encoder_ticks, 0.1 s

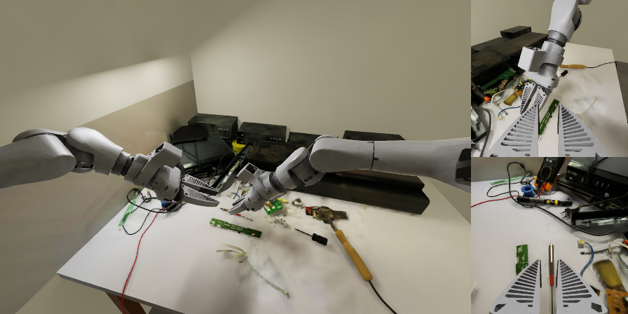R joints 4 -49 -94 -110 74 -40 0, 381 37 38, 28 55 -79, 89 -46 0, 30. L joints 54 82 22 -121 -53 22 -51, 295 95 179, 15 -80 -58, -98 -19 0, 35. Base. Camera -115 28 586, 84 0 -54, 0 -100 0
2089,1490,978,799,2891,1590,2049,30,2667,2982,2302,676,1444,2301,1469,35,0,0,2048

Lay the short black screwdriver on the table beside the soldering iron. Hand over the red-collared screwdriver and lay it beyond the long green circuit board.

2113,1454,989,755,2914,1566,2049,32,2714,2941,2232,678,1479,2334,1442,36,0,0,2048
